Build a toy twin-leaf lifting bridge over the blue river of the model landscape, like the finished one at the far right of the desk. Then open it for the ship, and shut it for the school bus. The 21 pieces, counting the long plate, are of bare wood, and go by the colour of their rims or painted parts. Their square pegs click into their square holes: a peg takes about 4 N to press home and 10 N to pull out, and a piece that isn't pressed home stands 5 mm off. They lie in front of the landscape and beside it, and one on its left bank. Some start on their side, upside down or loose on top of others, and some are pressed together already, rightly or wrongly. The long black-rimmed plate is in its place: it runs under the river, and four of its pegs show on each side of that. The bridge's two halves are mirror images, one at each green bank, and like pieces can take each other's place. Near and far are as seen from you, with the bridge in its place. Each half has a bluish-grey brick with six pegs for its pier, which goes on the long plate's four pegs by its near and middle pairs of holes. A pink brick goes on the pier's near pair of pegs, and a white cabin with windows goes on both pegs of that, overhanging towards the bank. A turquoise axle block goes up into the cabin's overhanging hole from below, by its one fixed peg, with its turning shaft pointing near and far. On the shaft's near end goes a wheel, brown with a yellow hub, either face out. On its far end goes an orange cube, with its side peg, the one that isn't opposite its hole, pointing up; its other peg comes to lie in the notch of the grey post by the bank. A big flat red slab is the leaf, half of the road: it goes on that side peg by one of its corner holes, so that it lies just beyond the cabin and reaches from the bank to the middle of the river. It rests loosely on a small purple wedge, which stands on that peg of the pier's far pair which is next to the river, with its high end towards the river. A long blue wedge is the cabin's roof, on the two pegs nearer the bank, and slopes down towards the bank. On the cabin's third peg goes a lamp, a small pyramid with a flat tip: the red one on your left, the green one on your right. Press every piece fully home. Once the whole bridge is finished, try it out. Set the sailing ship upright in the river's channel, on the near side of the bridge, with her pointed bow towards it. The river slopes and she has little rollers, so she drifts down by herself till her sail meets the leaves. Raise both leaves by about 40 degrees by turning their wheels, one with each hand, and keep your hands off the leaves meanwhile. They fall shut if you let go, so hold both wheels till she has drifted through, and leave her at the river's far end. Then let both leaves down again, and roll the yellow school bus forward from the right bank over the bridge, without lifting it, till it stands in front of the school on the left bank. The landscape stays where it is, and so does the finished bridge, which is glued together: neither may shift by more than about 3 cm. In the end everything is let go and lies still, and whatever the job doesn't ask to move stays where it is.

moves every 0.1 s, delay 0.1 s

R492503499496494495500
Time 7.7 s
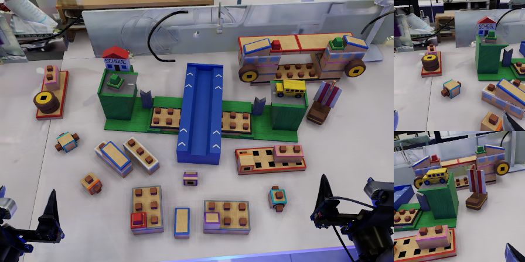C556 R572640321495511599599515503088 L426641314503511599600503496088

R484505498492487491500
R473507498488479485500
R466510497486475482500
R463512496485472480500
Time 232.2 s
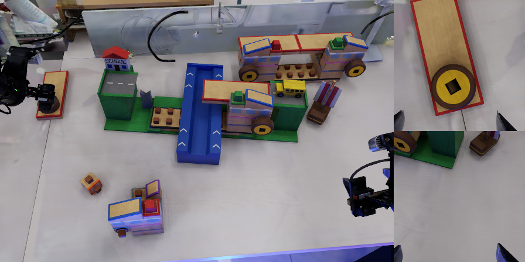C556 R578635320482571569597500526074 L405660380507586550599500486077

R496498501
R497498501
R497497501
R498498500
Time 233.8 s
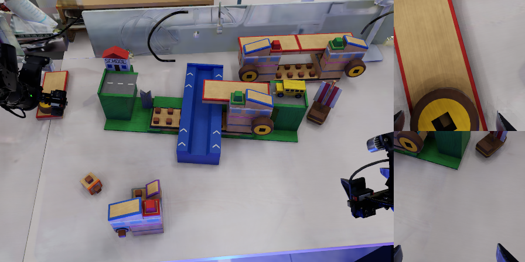C556 R576635320479570568596500529074 L407672386508587549599499484077

L498500503
L498500503
L498501502
L498501502
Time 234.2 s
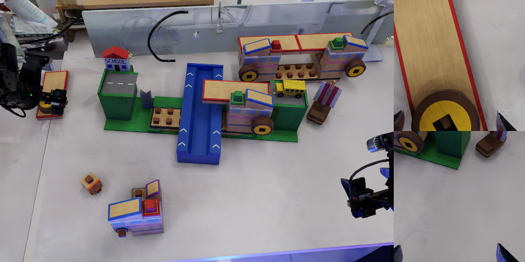C556 R576635320479570568596500529074 L406671387508587549599500485077

hold
hold
hold
hold
L500500500500501500460
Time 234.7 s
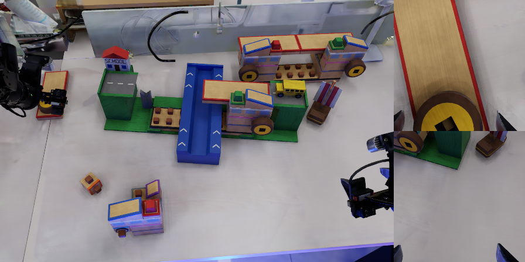C556 R576635320479570568596500529074 L406672387507587549599500485077

L500500500500501500460
L501500500500500500460
L501500500500500500460
L500500499500500500460
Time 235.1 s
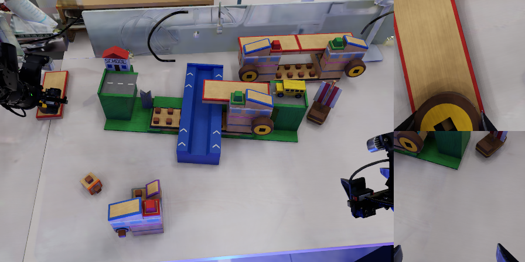C556 R576635320479570568596500529074 L406672387507587550599500485051

L500500500500500500460
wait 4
L500491498
L501482497500501500490
L507480485500504500490
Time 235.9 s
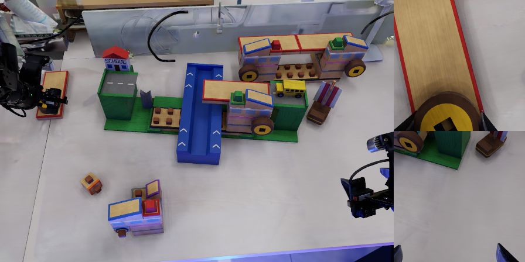C556 R576635320479570568596500529074 L406671386507587549599500485051

L514481474501508500490
L522492459500512500490
L527500452501515500490
L529502449501516500490
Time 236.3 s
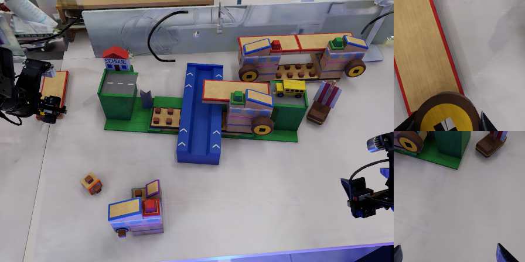C556 R576635320479570568596500529074 L413667371513588546596500473051

L529501450502516499490
L527502453502515499490
L525504456502514499490
L517508471502510500490
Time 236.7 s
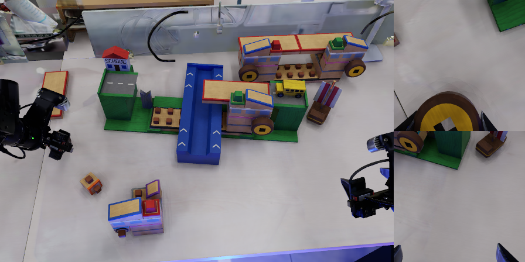C556 R576635320479570568596500529074 L424669352522587544590500456051

L511513485501507500490
L505509495501503499490
L503502499
L502500500
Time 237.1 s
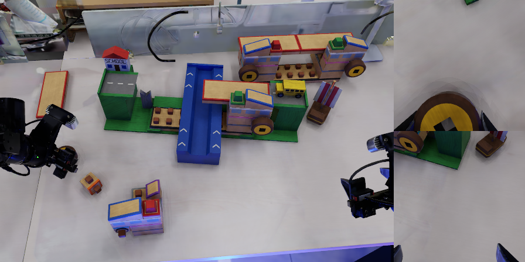C556 R576635320479570568596500529074 L426672348523587544588501452051

L502500499
L502500499
L502500499
L502500499
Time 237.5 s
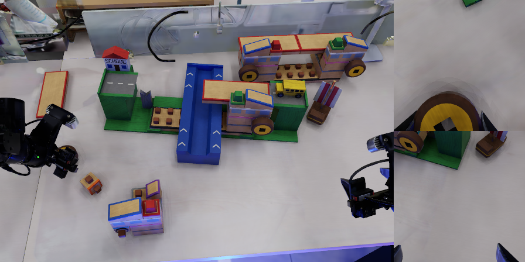C556 R576635320479570568596500529074 L427672348524587544588500452051

hold
hold
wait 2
L500504500500501501490
L500509499500502502490
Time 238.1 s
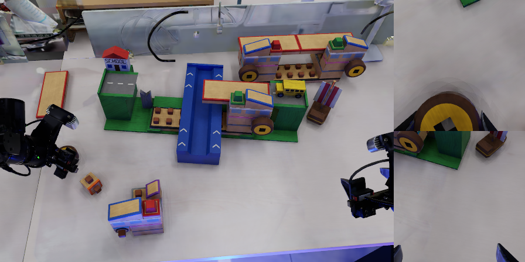C556 R576635320479570568596500529074 L427672348525587544587500451051

L499510500
L499509500
L499507501
L499506501
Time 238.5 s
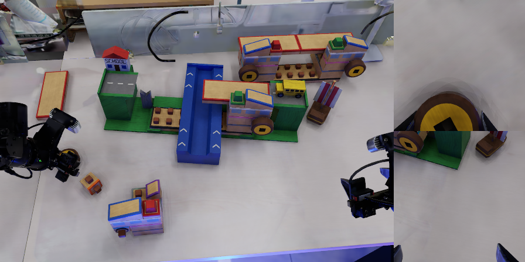C556 R576635320479570568596500529074 L427675348525587543586500450052

L499503501
L498502501
L498502500
L499502500
hold
L498501500
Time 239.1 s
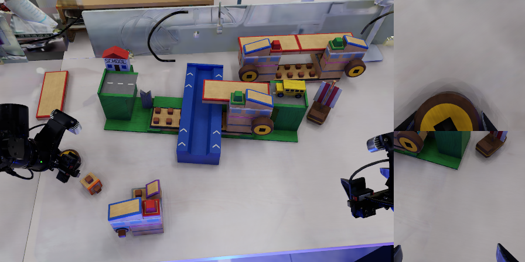C556 R576635320479570568596500529074 L427676348525587543586501450052

hold
hold
L499501500499499500524
L499500500499499500524
L499500500499500500519
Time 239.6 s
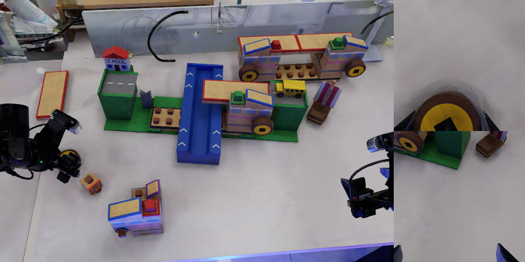C556 R576635320479570568596500529074 L427676348524587543586501450063

hold
hold
hold
hold
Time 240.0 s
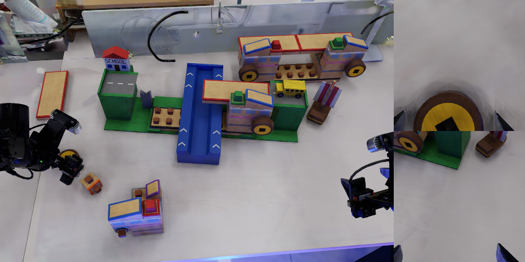C556 R576635320479570568596500529074 L427676348524587542587501450074

hold
L498487493500499499484
L494475487499497500484
L498472485492487499491
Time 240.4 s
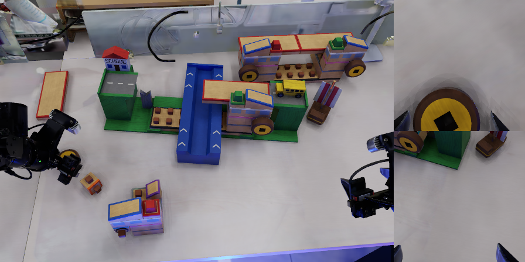C556 R576635320479570568596500529074 L427673347524587542587500450063

L503478484485477497500
L509486483478466497500
L511489484474460497500
L512492484473456497500
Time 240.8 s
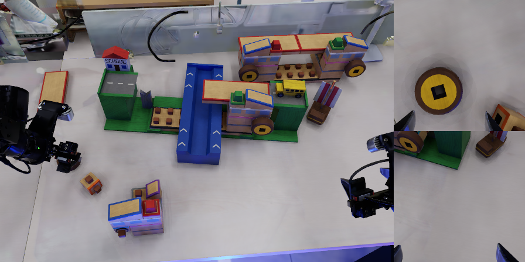C556 R576635320479570568596500529074 L429664343517593532597490478058

L511493482472455497500
L511492482472455497500
L512492482472456497500
L512493482473458497500
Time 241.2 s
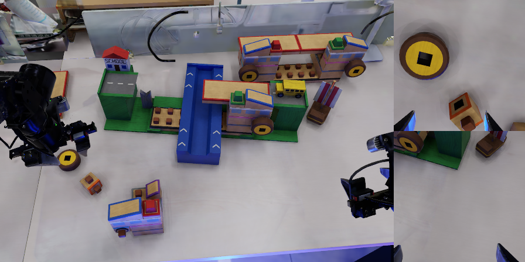C556 R576635320479570568596500529074 L436660339513599503590487542058

L513493482474460497500
L510501485481472498500
L508509487487482500500
L504508492494491501500
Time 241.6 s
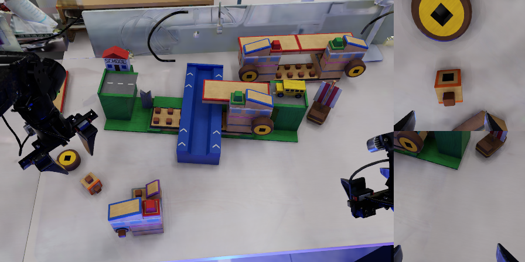C556 R576635320479570568596500529074 L440660335519597486567497574058

L501504495497497501500
L498501498
L498500498
L499500498
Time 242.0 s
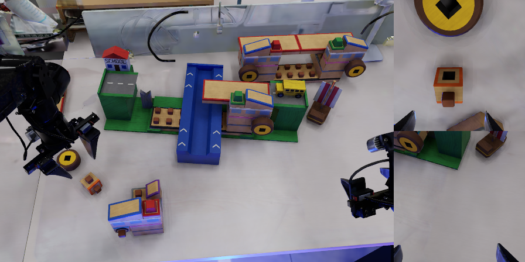C556 R576635320479570568596500529074 L441661334520597485565499576058

L499500497
L498500498
L498500498
hold
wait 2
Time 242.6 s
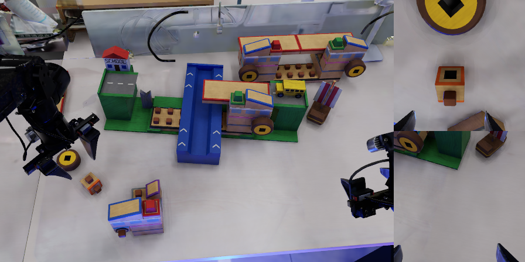C556 R576635320479570568596500529074 L441661334520597484565499576058

L502511498
L504522496
L505526497
L506526499501499500500
L505522500
